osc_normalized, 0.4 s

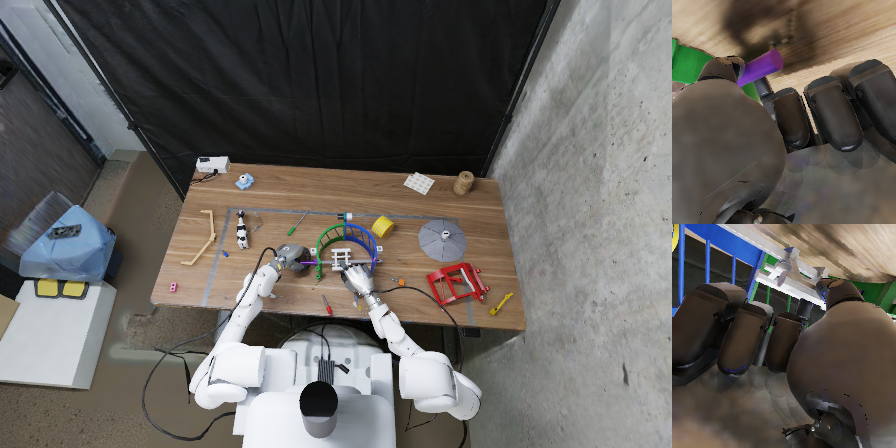R 463 -14 51, 65 27 -71, -72 -8 -69, 11, tips -67 -153 227, -66 -171 228, -31 -138 134, -12 -143 127, 7 -146 125. L 492 122 28, 3 -39 -92, 100 7 1, 14, tips -49 158 217, -49 182 219, -18 147 127, 0 153 117, 17 159 112. Camera -125 -11 1378, 51 2 -86, 5 -100 1

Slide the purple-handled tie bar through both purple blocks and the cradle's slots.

[-0.003, 0.003, 0.003, 0.000, 0.000, 0.000, 1.00, 0.000, 0.000, 0.000, 0.000, 0.000, 0.000, 0.000, 0.000, 0.000, 0.000, 0.000, 0.000, 0.000, 0.000, 0.000, 0.001, -0.004, 0.003, 0.000, 0.000, 0.000, 1.00, 0.000, 0.000, 0.000, 0.000, 0.000, 0.000, 0.000, 0.000, 0.000, 0.000, 0.000, 0.000, 0.000, 0.000, 0.000]
